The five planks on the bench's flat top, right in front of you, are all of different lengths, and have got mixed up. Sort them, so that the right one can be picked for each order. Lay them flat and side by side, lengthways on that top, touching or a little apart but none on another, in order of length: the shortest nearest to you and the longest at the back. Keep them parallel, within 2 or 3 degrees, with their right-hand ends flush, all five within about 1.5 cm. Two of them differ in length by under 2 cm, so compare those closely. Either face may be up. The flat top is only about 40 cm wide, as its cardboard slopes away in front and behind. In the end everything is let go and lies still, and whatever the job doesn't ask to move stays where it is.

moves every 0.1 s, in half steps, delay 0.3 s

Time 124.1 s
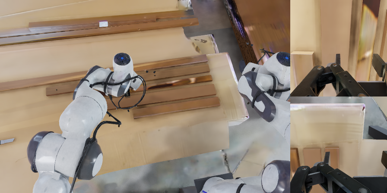C569 R626763354500600500516500401085e601647248 L474794371496600499481501598057e444671271

L431468450503504493505
L445472457502504492500
L443470456502504492500
L442468455503504493500
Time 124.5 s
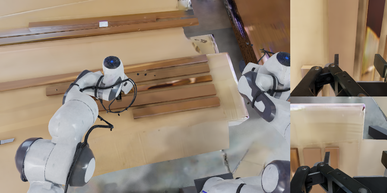C569 R626763354500600500516500401085e601647248 L465792366496600499482501598062e440666266

L433468451503504493500
L449472458503502493500
L445470457503502493506
L441470457504504491506
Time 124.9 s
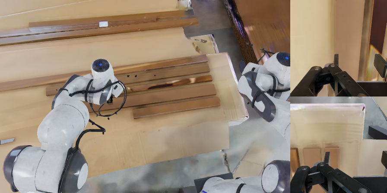C569 R626763354500600500516500401085e601647248 L454789360496600498482501598062e436662261

L434468453504504491506
L445472461506504492500
L444472460505502494500
L443470458505502494500
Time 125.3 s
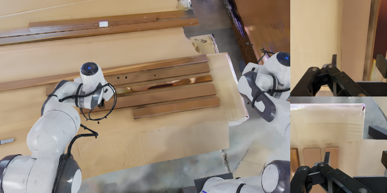C569 R626763354500600500516500401085e601647248 L444786355496600497482502598068e433658255

L435468454505504494500
L449472463505504494500
L445470461505504494506
L444470458505502494506
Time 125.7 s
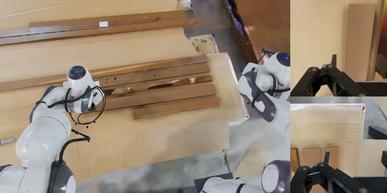C569 R626763354500600500516500401085e601647248 L433784349496600497482502598068e431654250

L435468454506502492505
L449472463506502492500
L445470461505504494500
L443470458505504494500
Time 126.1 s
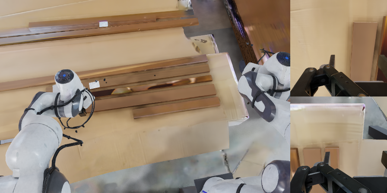C569 R626763354500600500516500401085e601647248 L423781344496600498482502598074e429652244

L435468454505504494500
L450472461503504493500
L448470460503502493506
L445470457503504495506
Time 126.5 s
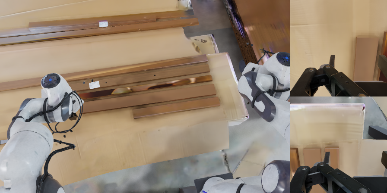C569 R626763354500600500516500401085e601647248 L413778339497600498482501598073e427650239

L438468453503504495506
L452472462503504495500
L446470459504504495500
L444468458504504495500
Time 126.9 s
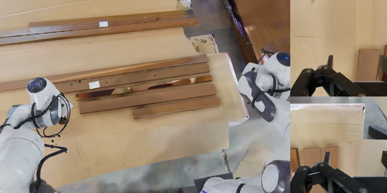C569 R626763354500600500516500401085e601647248 L403775333497600498482501598079e426649234

L434468453504504495500
L448472460504504495500
L446470459504504495505
L443470458504504497505
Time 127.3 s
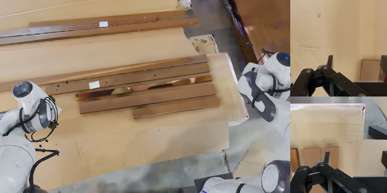C569 R626763354500600500516500401085e601647248 L393773328497600498482501598079e425648230

L435468456504504497505
L447472462504506497500
L448472465504506497500
L454472467503506499500
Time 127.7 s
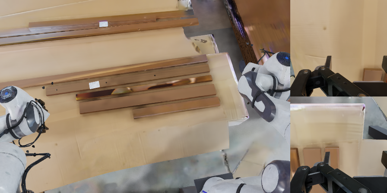C569 R626763354500600500516500401085e601647248 L381770322498600498481501598085e424647225

L457474469503506499500
L460474472503506499500
L465476477503506499500
L473478483503506499500
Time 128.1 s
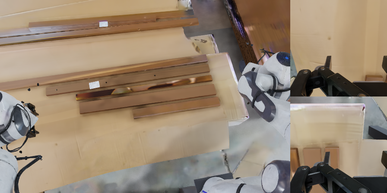C569 R626763354500600500516500401085e601647248 L374768317499600499481501598085e423647223

L477478487502506501500
L480480491502506501500
L480480491502506501500
L480478491503506499500
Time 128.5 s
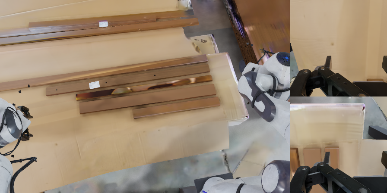C569 R626763354500600500516500401085e601647248 L369766314499600499481501598085e423647221

L478478490503506499500
L480478491503506499500
L485480495503506499500
L492480498502506501500
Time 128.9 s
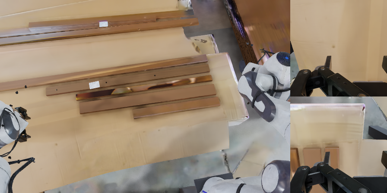C569 R626763354500600500516500401085e601647248 L366766312499600499481501598085e423647221

L496482500502506501500
L497482501502506501500
L497482501503506499500
L497482501503506499500
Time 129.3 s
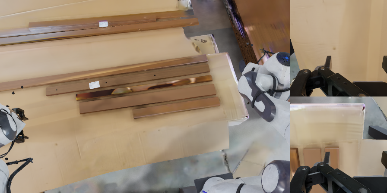C569 R626763354500600500516500401085e601647248 L365765312499600499481501598085e423647221

L497484501
L500490500
L500496500
hold
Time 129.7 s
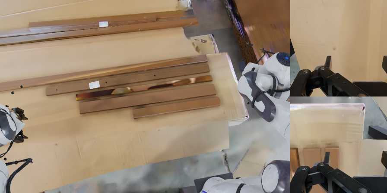C569 R626763354500600500516500401085e601647248 L364764312499600499483500599085e423647220

L504504502
L505504503
L505504503
L504504502
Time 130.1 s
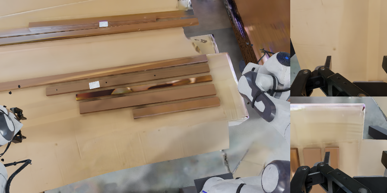C569 R626763354500600500516500401085e601647248 L364763311499600500484500599085e423647219

L502504501
L502504501
L502504501
L502504501
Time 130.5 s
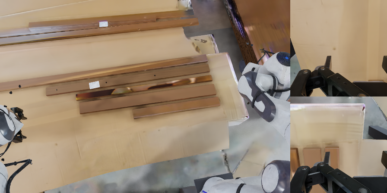C569 R626763354500600500516500401085e601647248 L364763312499600500484500599085e423647219

L500504500
hold
hold
hold
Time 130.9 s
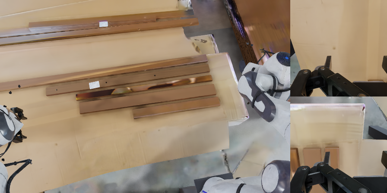C569 R626763354500600500516500401085e601647248 L365763312500600500484500599085e423647219

hold
hold
hold
hold
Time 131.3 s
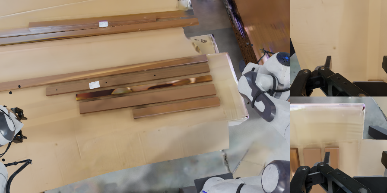C569 R626763354500600500516500401085e601647248 L365763311500600500484500599085e423647219

hold
hold
hold
hold
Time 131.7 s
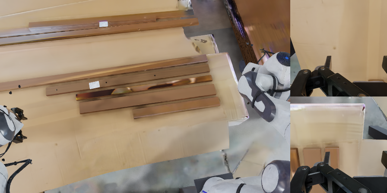C569 R626763354500600500516500401085e601647248 L365763311500600500484500599085e423647219

hold
hold
hold
hold
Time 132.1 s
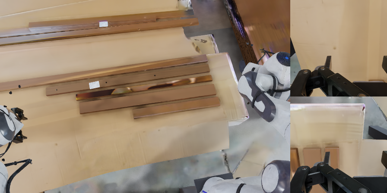C569 R626763354500600500516500401085e601647248 L365763311500600500484500599085e423647219

done
